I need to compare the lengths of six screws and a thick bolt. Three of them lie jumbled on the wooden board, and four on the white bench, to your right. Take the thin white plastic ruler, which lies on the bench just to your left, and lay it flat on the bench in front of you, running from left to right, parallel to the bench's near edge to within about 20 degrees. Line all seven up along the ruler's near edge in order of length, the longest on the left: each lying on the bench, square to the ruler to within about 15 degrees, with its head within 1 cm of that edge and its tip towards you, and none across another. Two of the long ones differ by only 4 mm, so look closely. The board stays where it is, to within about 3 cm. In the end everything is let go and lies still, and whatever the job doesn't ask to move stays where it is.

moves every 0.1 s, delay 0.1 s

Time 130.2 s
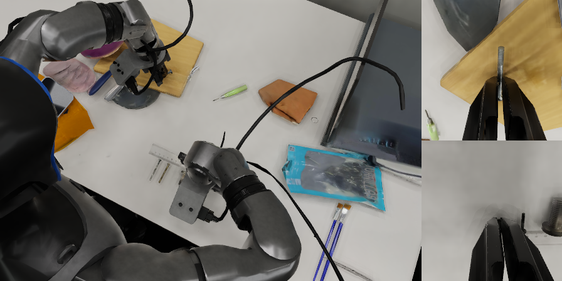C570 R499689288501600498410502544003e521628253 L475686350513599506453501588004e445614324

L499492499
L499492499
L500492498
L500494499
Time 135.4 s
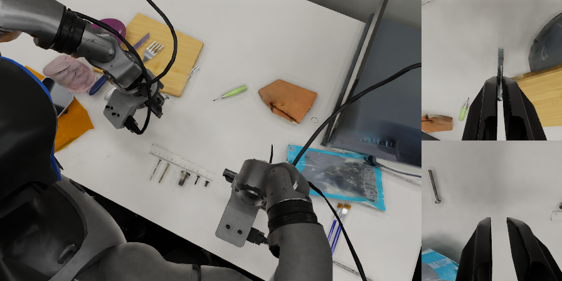C570 R519678278501600501409500541014e526614241 L476679328522597512432506573004e431605328

R511501493500500499508 L500500482499495499500e497508502
R511502493500500499508 L500500481499494500500
R512502492 L500499480499494500500
R512502493 L499501478498494500500
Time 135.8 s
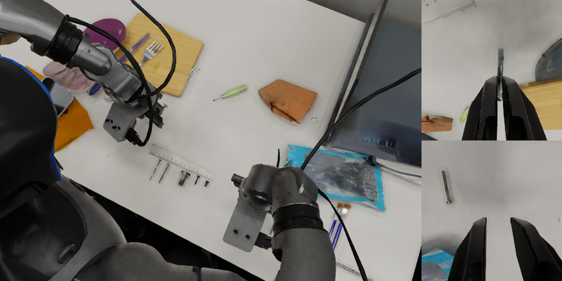C570 R522678277501600502408500540021e526613239 L475679324520597514427505568004e430607328

R512502492 L499501478498494500500
R512502492499500500500 L499501478499494501500
R511502493 L499500482499495500500
R511503493 L497501482498495501500
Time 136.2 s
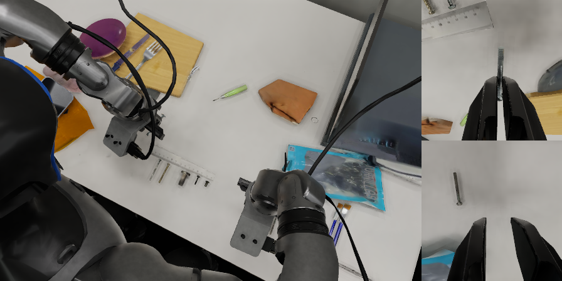C570 R524678275500600502408499539021e526613238 L475679318518597516422504563004e432608328

R511504492 L496502481498495501500
R511505492498501499500 L495504479497494501500
R511505492 L495504479497494501500
R511506492 L495503480498494501500
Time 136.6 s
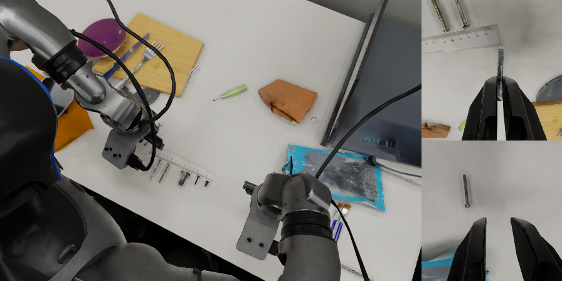C570 R526679274500600501408499539021e526613238 L473680313515598516418503557004e434611328

R510506492 L496503481498495501500
R510505493498500498500 L496503482498495501500
R508504494 L497502487498497501500
R507504494 L497502488498497501500
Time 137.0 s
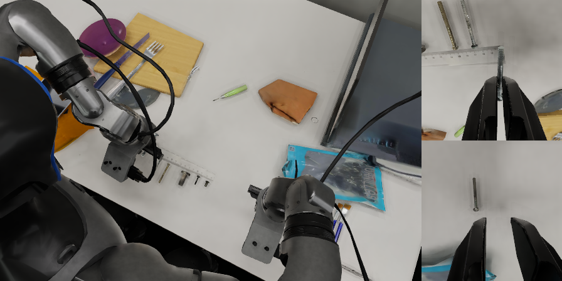C570 R528680272500600501408500539021e525613238 L472681308512598517415502552004e436613328

R506504495 L496502488497497501500
R507504494 L496503486497497501500
R507504494 L496503486497498501500
R506504494498500500500 L497503487497498501500
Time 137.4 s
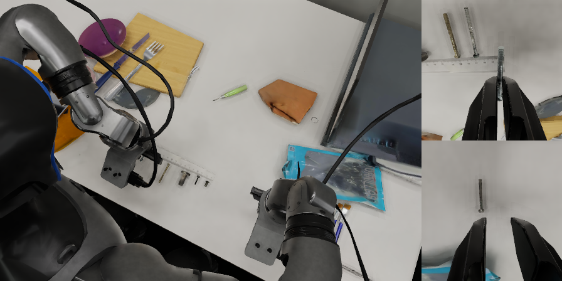C570 R529681272500600501408500538021e525613238 L471681306510598516413501549004e438615327

R506504494 L497503488497498500500
R506504494 L497502489498498500500
R506504495 L497502489
R506504495 L497502489498499500500e500511499
